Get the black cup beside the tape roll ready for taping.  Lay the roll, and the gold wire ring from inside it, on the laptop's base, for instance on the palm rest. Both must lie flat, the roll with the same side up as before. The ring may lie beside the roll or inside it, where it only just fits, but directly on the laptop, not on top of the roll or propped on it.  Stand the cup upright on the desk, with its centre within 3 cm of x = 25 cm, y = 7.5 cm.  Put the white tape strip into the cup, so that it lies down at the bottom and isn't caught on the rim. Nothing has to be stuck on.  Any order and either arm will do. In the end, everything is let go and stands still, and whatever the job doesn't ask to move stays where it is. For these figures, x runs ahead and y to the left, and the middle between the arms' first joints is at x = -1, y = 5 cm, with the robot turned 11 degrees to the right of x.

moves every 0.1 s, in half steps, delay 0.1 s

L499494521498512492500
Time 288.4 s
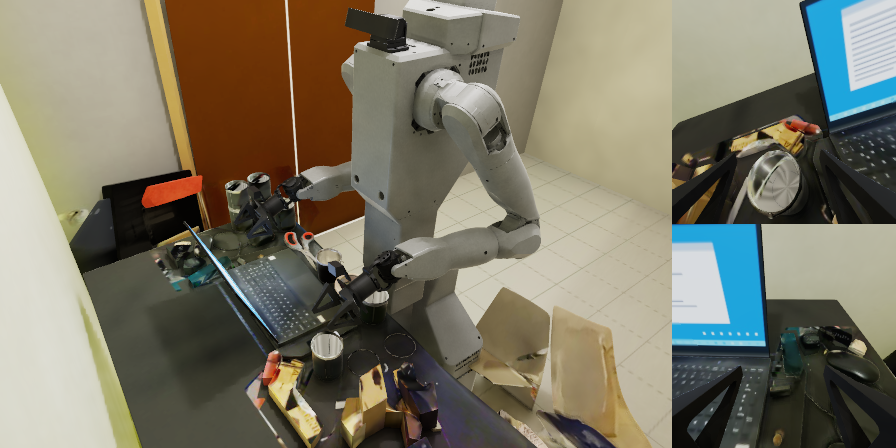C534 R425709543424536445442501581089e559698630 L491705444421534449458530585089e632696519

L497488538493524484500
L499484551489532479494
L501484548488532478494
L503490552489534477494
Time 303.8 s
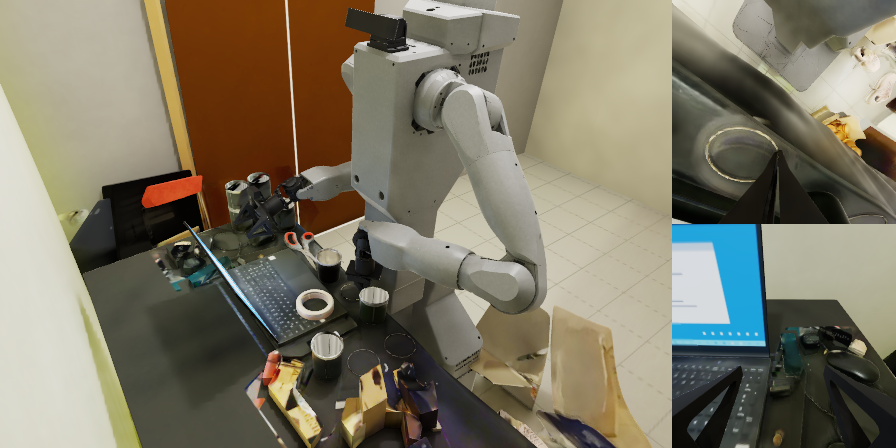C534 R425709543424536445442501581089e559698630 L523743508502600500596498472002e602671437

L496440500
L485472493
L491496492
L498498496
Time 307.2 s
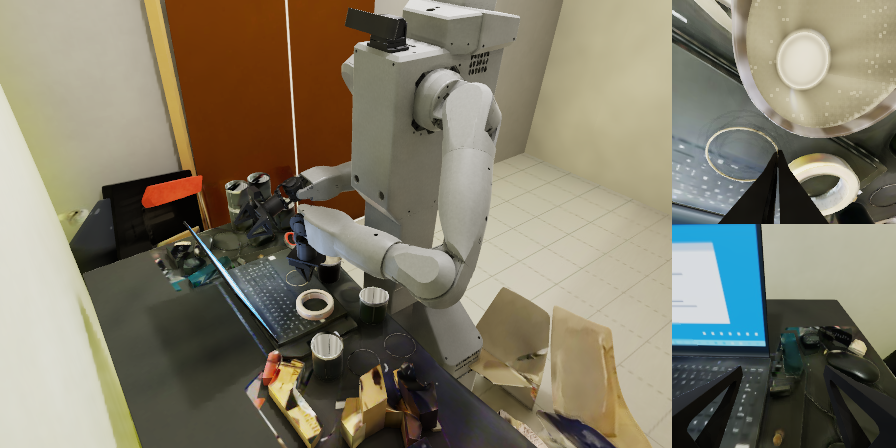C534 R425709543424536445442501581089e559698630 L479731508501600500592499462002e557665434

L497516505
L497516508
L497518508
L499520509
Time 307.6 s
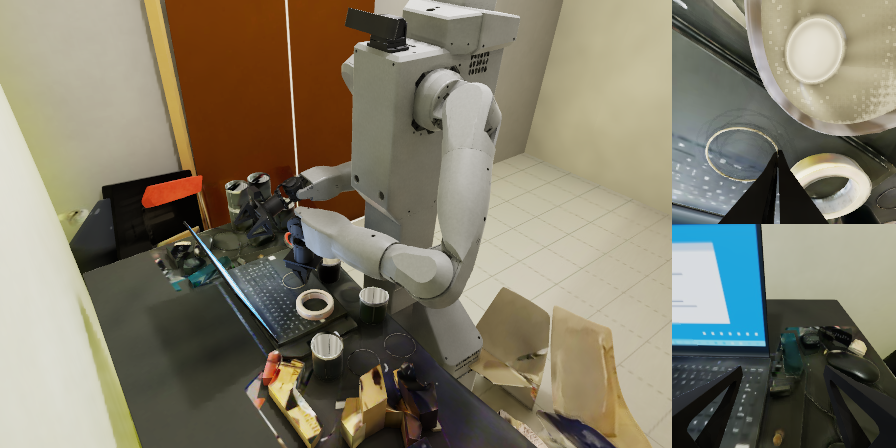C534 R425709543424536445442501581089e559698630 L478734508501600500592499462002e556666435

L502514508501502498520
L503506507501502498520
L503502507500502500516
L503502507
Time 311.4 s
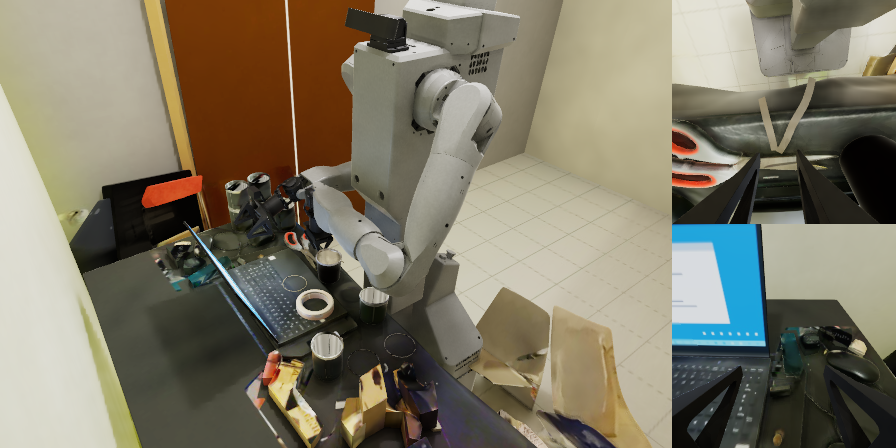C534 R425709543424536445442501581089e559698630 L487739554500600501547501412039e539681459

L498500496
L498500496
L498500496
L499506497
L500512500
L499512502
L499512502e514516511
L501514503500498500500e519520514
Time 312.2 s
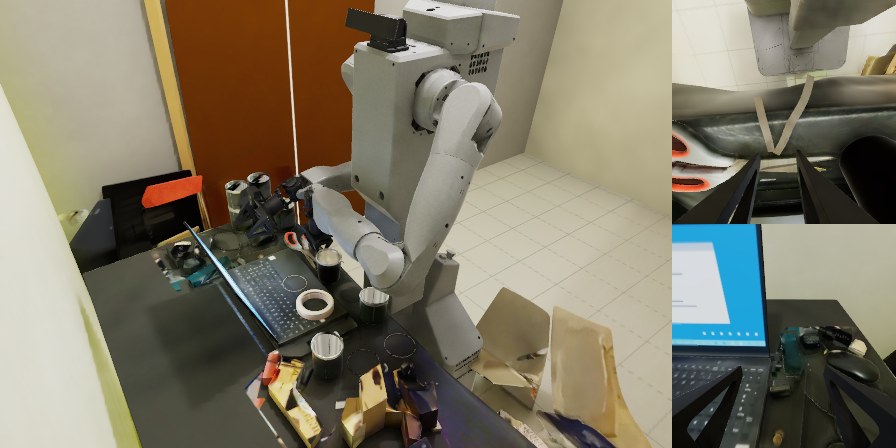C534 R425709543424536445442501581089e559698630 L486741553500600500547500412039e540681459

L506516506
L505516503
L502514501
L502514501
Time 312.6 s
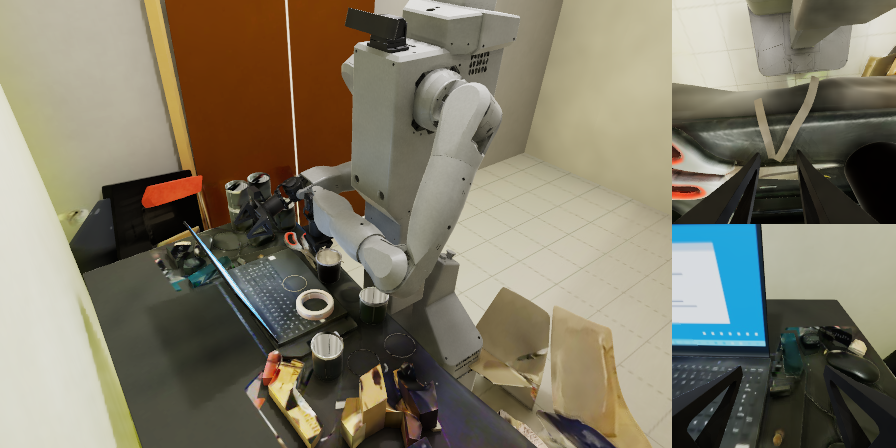C534 R425709543424536445442501581089e559698630 L486743553501600500549499413039e542684461

L502514504e517514511
L502516504e520518513
L500500500
L500500500500500500500
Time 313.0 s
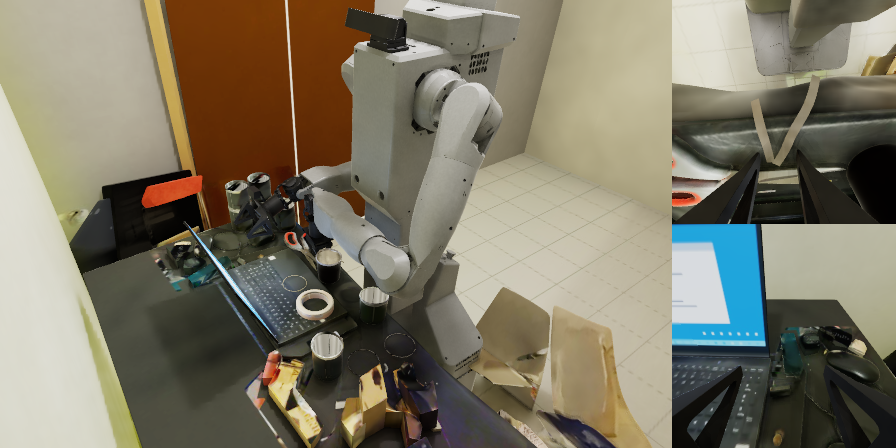C534 R425709543424536445442501581089e559698630 L486744553501600499548499412039e544685462

hold
hold
L500502500500500500461
L500502500500500500461
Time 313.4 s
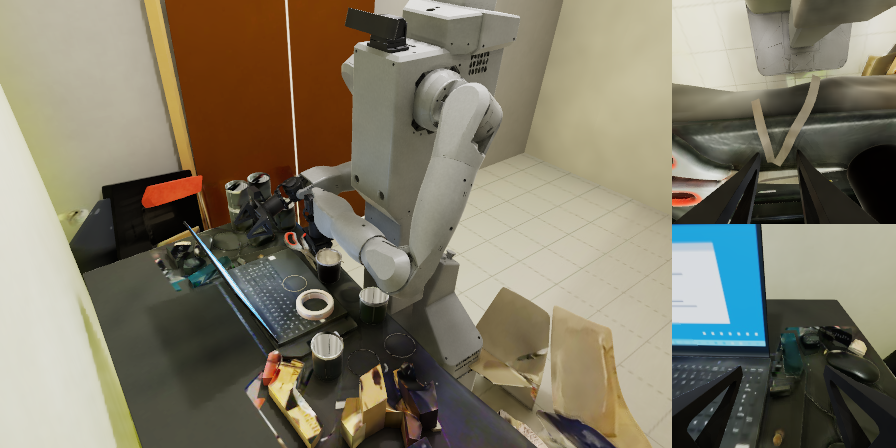C534 R425709543424536445442501581089e559698630 L486744554500600500548500412025e544685462

L501502498500500500475
L501502498500500500478
L501500498500500500478
L501500498500500500478
L501466498
L501432498
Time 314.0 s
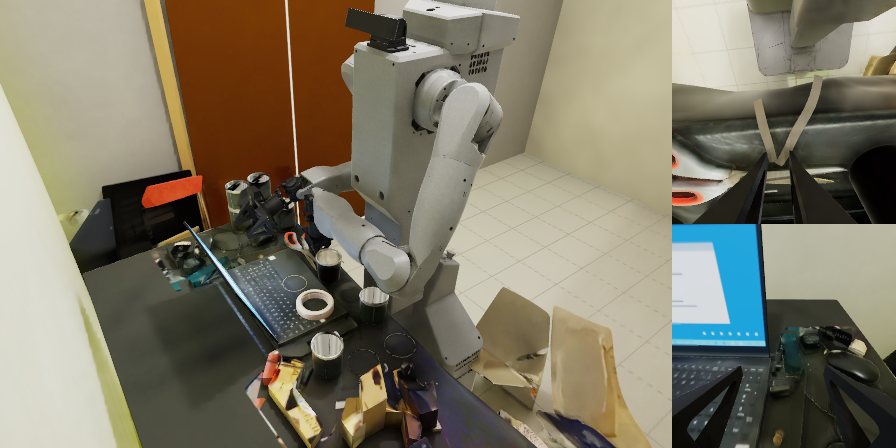C534 R425709543424536445442501581089e559698630 L487743553501600499548499412023e544685462

L498442503
L486468503
L494494501
hold
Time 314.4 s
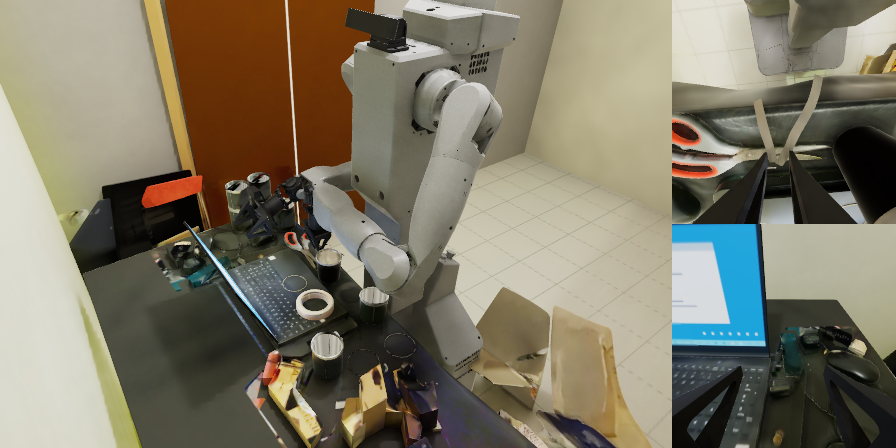C534 R425709543424536445442501581089e559698630 L486736553501600499548499412023e542684461

L500498504
L498496503
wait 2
L503466492
L506434483499498502490
L513408456500498504490
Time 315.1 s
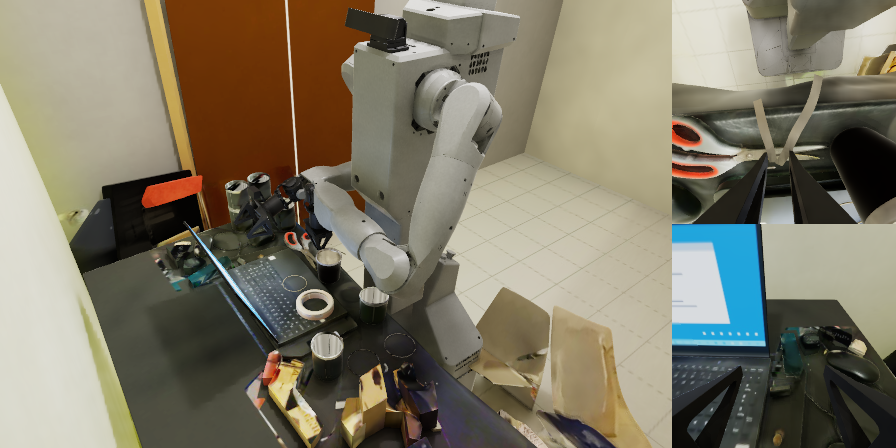C534 R425709543424536445442501581089e559698630 L488731553502600500547499412023e542681458

L515404427497498508490e493430416
L521436412495498504490e505422404
L519462413495500504490e514428412
L513476426
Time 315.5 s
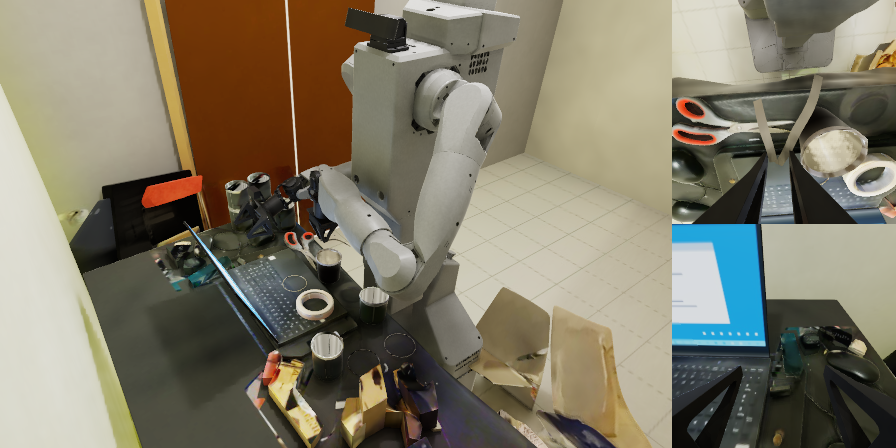C534 R425709543424536445442501581089e559698630 L491717540498600498548500412023e544673447

L512486446
L516494467
L510498476499500502490e508472472
L508502479e504472474
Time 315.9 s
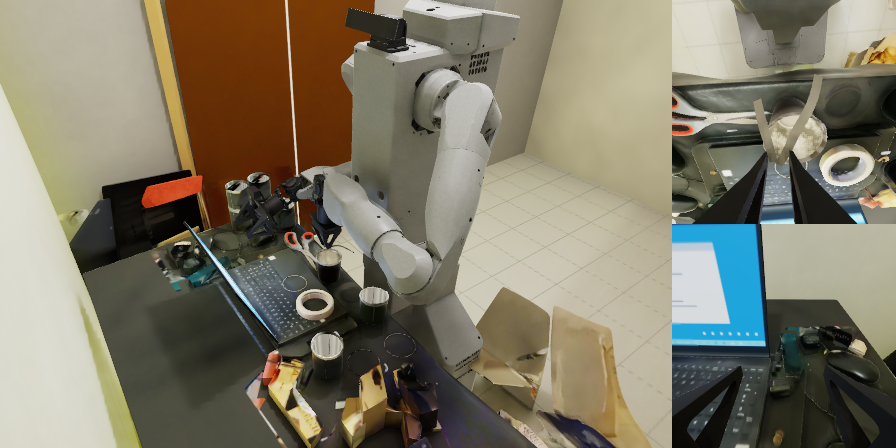C534 R425709543424536445442501581089e559698630 L494716532497600498549499413023e548667439

L503500476
L500500477
L504504482
L505502484
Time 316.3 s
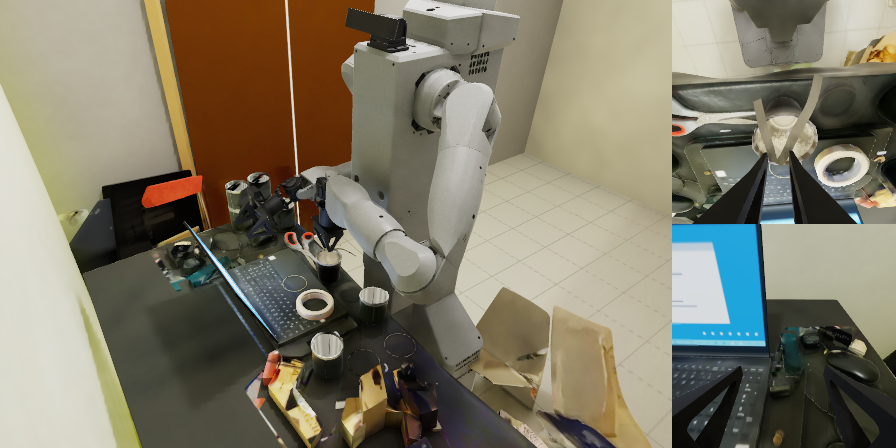C534 R425709543424536445442501581089e559698630 L495717528497600497549499413023e550664436

L505502484
L504502486
L501500491
L498498496
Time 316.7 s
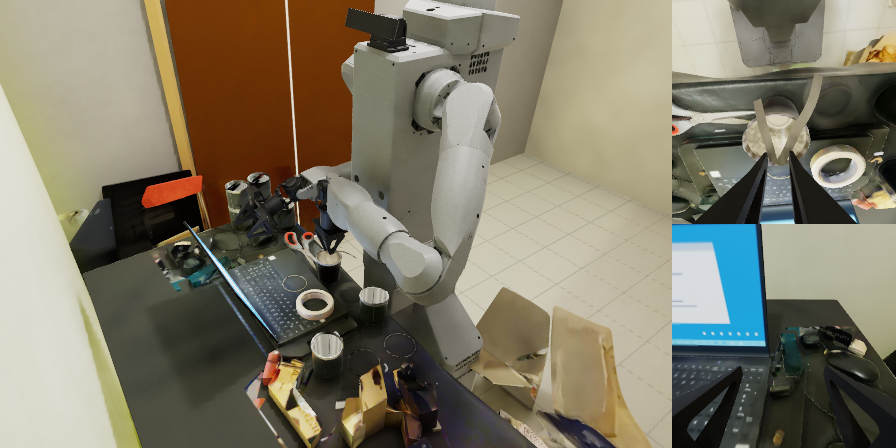C534 R425709543424536445442501581089e559698630 L496718526497600497549499413023e552663434

hold
hold
hold
hold
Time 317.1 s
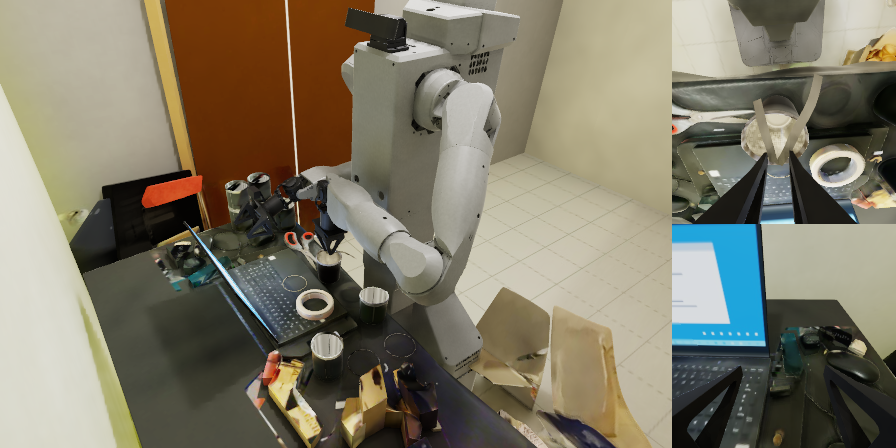C534 R425709543424536445442501581089e559698630 L495717526497600497549499413023e552663434

hold
L499522502501500503490
L498544503
L503538502
L508538503
L501534503e521528515
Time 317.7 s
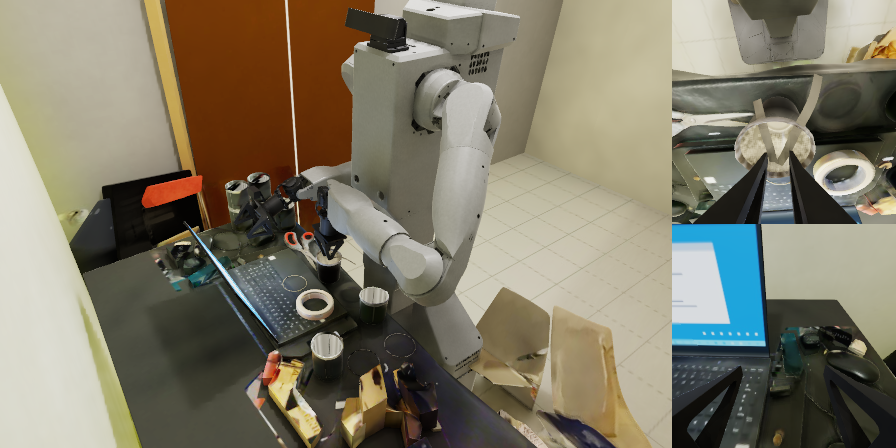C534 R425709543424536445442501581089e559698630 L495723526495600497549500413023e554665435

L500536500e527532517
L508532503
L510526504
L502522501
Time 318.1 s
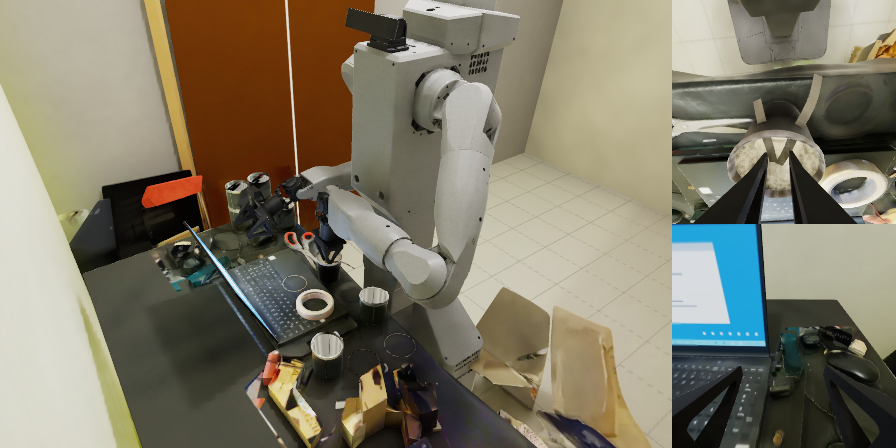C534 R425709543424536445442501581089e559698630 L495728526495600497549500413023e557669437

L500520500e517520511
L502520501e520522513
L510524504
L506522501
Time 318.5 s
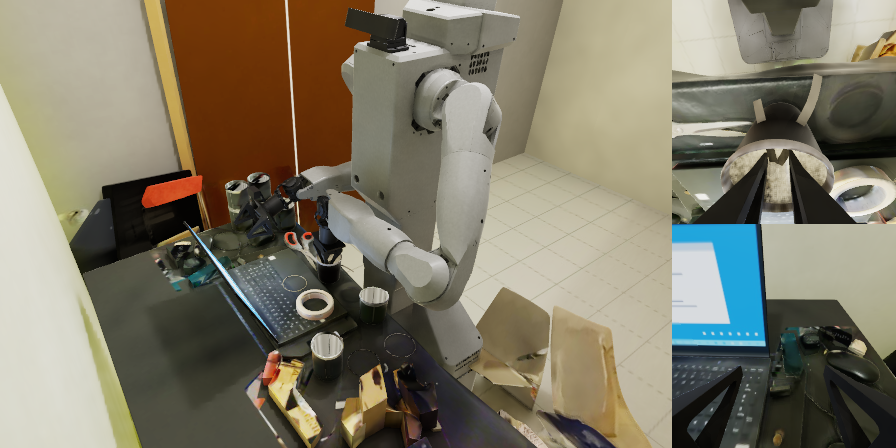C534 R425709543424536445442501581089e559698630 L494731527495600498549501413023e558671439

L503514499
L502508501500498500514
L503506502e511510505
L503504502e510510506
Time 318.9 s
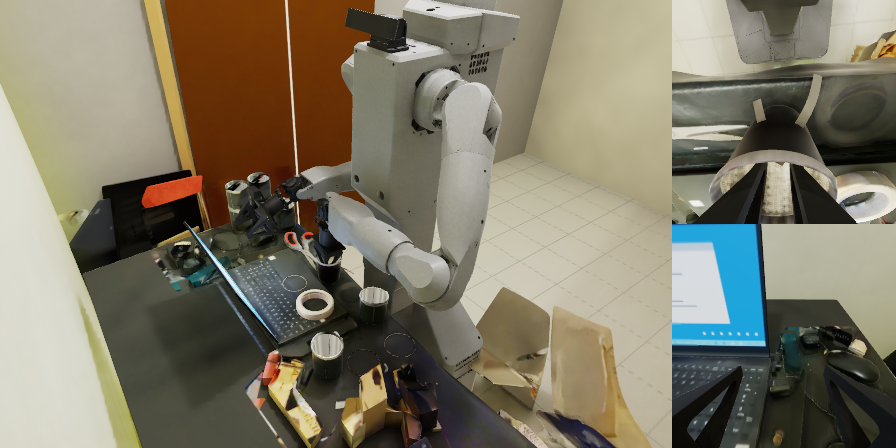C534 R425709543424536445442501581089e559698630 L494733526494600497549500413031e559672439

L508506503501500498494
L506504501501500498494
L503504499501500498495
hold
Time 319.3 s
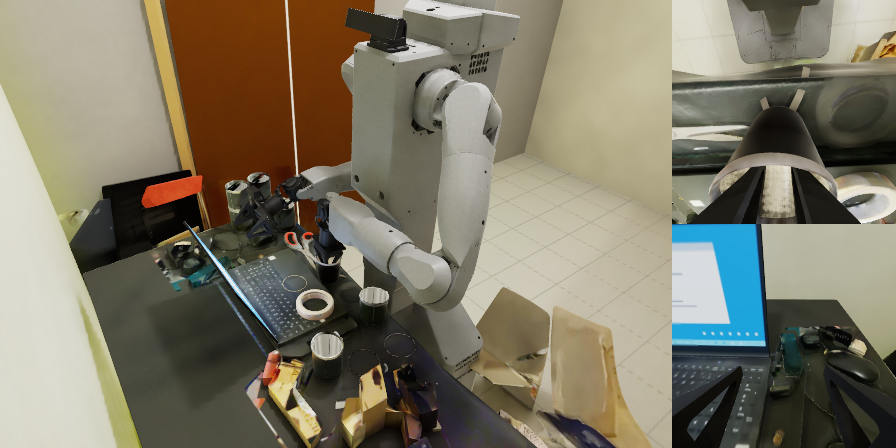C534 R425709543424536445442501581089e559698630 L494733526495600498549501413026e560673440

hold
hold
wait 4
L500474500
L500448500
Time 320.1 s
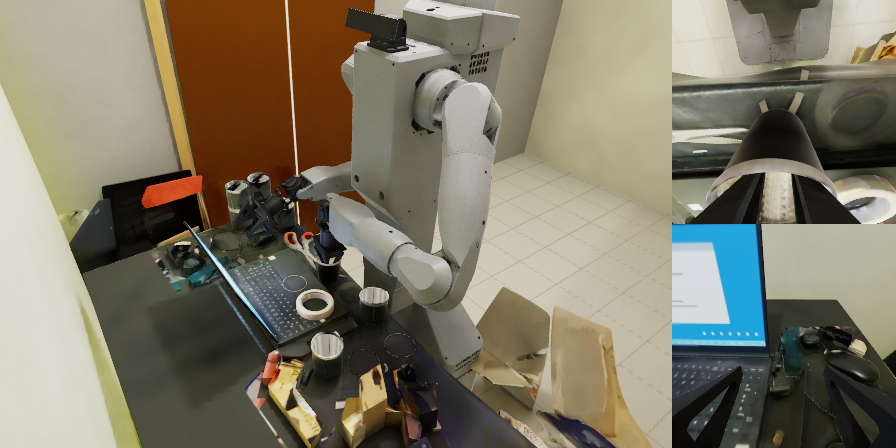C534 R425709543424536445442501581089e559698630 L495733527496600498549500413026e560672439

L505422491501494498500
L507410481501490498500
L511440471501490498508
L512476472500492500508e505464470
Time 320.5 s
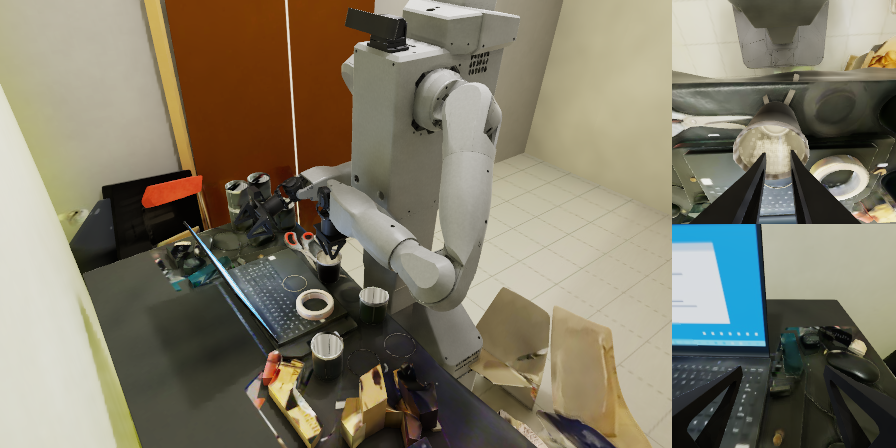C534 R425709543424536445442501581089e559698630 L497718524497600500553501415028e560669436

L514498478499492497505e502468473
L513498482499494497500
L500490486502494501500
L503492488
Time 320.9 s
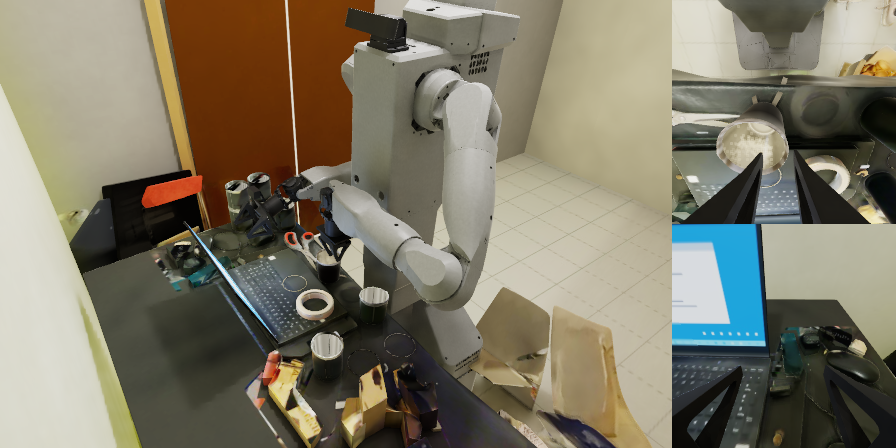C534 R425709543424536445442501581089e559698630 L500719521500600500557500418033e562665432

L507494485500496500500e502480485
L506494490500496500500e498480485
L498492492
L498494496
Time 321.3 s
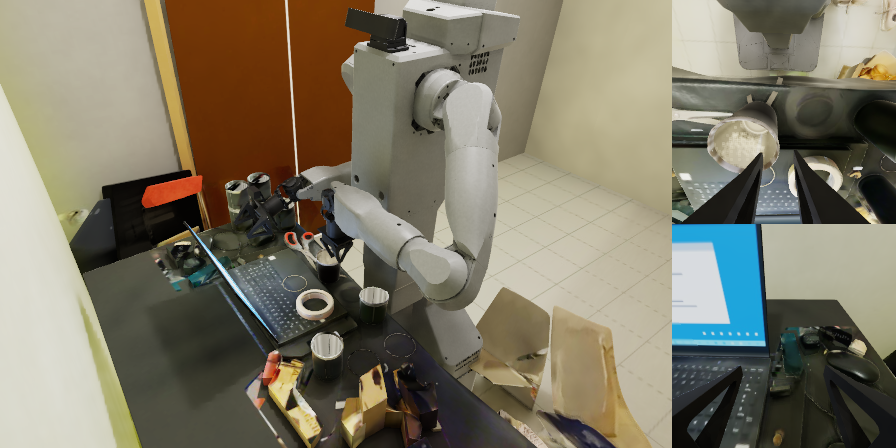C534 R425709543424536445442501581089e559698630 L501719519501600500559499419033e563663430

L497496501
L497496501
L497496501
L497496501
L497496501
L497496501
hold
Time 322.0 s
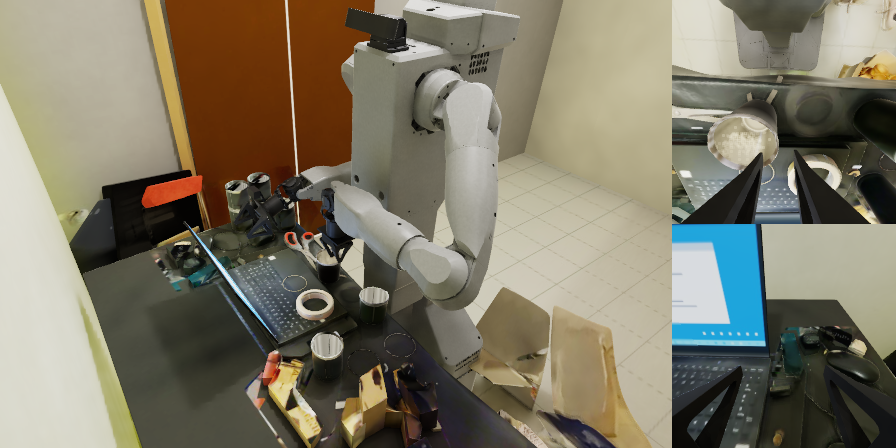C534 R425709543424536445442501581089e559698630 L501718519500600500559500419033e563663430

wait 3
L497520501
L497540501
L498550499499500497500
L505546503
L504534505
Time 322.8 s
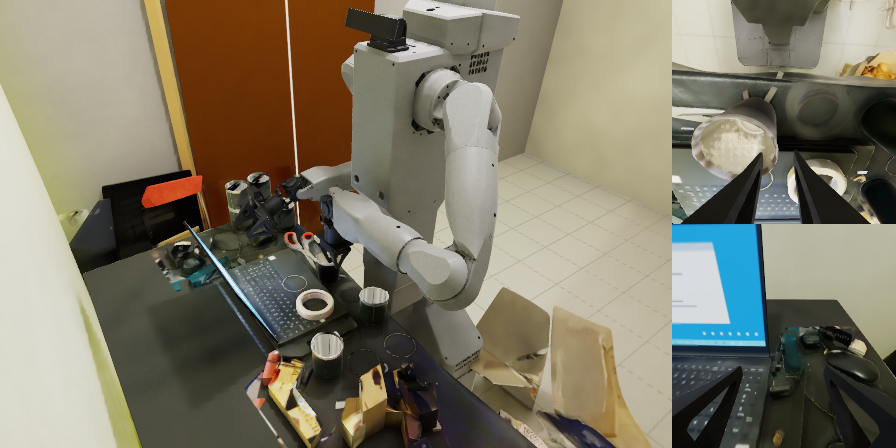C534 R425709543424536445442501581089e559698630 L500725518501600500560499420033e564664431

L502516504500500500467
L502508501500500500467e507512507
L502504501500500500481e507510507
L505506503
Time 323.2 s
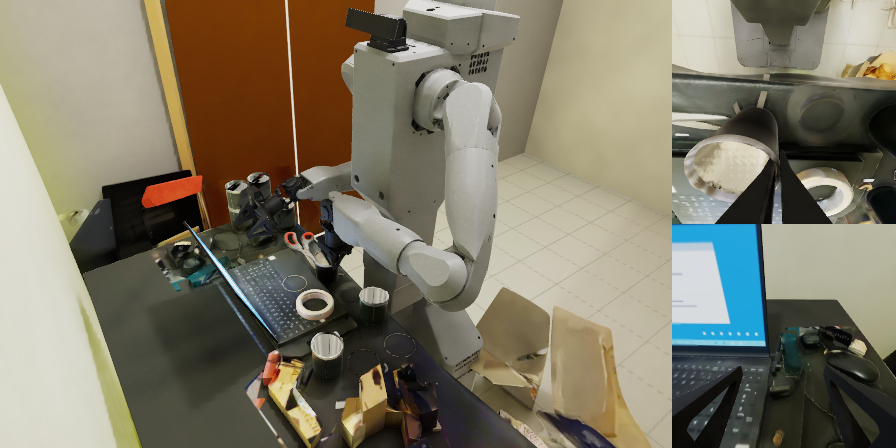C534 R425709543424536445442501581089e559698630 L500727519500600500560500420005e564665432

L503504502
L504504500
L503480499
L502458501
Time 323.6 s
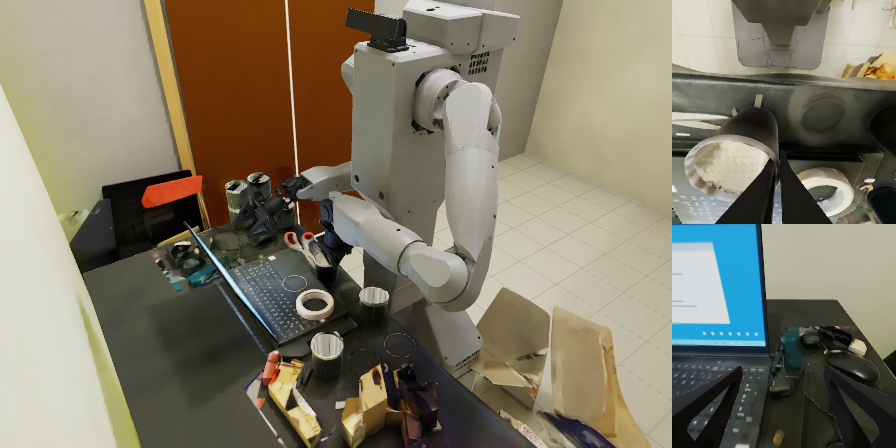C534 R425709543424536445442501581089e559698630 L500727519501600500560499420005e564665432

L501464503
L493480500
L493494496
L495496497
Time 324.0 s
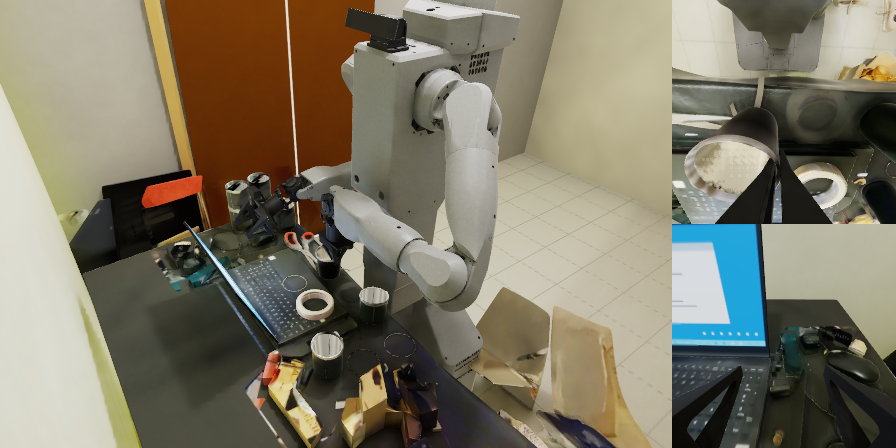C534 R425709543424536445442501581089e559698630 L501723520502600500559499419005e564665431

L495496497
L495498497
L495498497
L497498498
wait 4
L516498482
L533496462
L551498444
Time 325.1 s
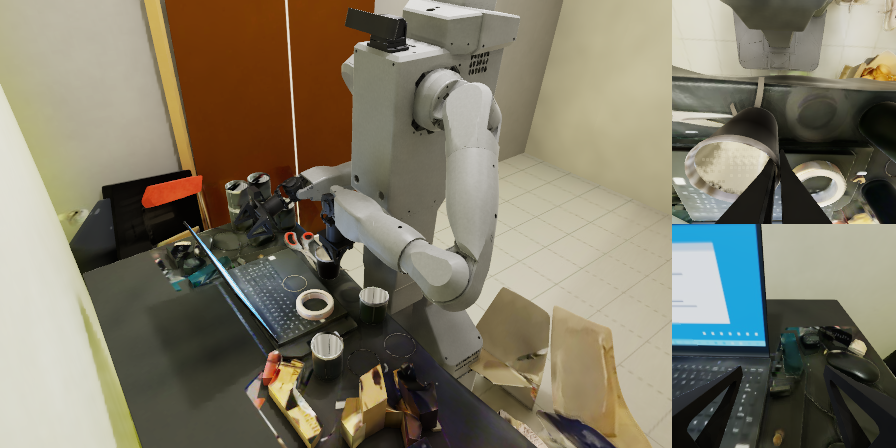C534 R425709543424536445442501581089e559698630 L503722517501600501559500419005e568663430

L554502439
L539502460
L535506470
L531508477e553494495
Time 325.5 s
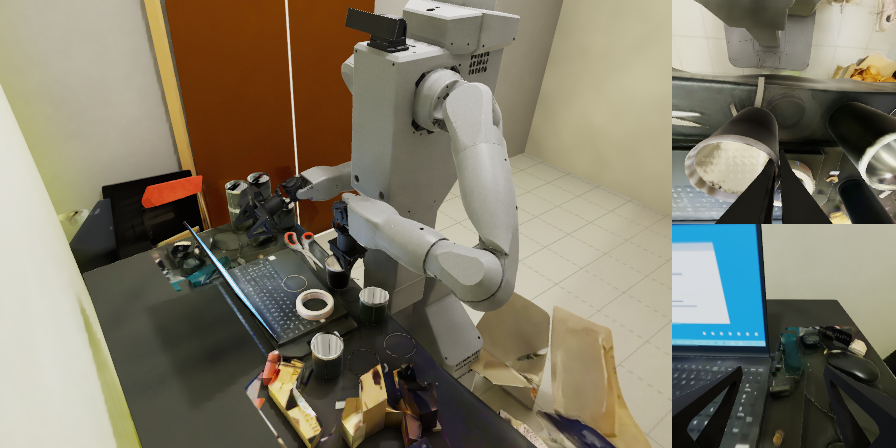C534 R425709543424536445442501581089e559698630 L510722507501600499560499420005e580657424

L533510478e553496498
L534514479
L527512491
L517510499
